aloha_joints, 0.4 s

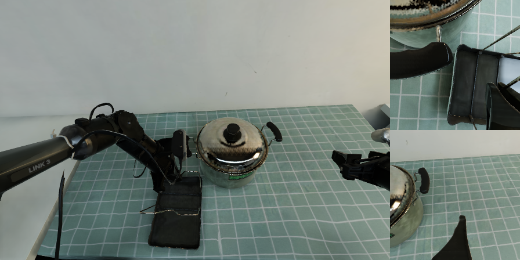R joints -2 35 -28 0 32 0, 227 -316 224, 82 -7 -58, -8 -100 1, 70. L joints -20 90 -57 -31 57 81, 244 100 123, -6 -43 -90, -99 -5 9, 3. Camera 16 30 573, 67 3 -75, -1 -100 -5
[-0.348, 1.574, -0.998, -0.541, 0.996, 1.406, 0.03, -0.040, 0.620, -0.495, 0.001, 0.557, 0.000, 0.70]

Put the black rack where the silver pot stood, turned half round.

[-0.340, 1.557, -1.019, -0.550, 1.022, 1.407, 0.00, -0.040, 0.620, -0.495, 0.001, 0.557, 0.000, 0.70]
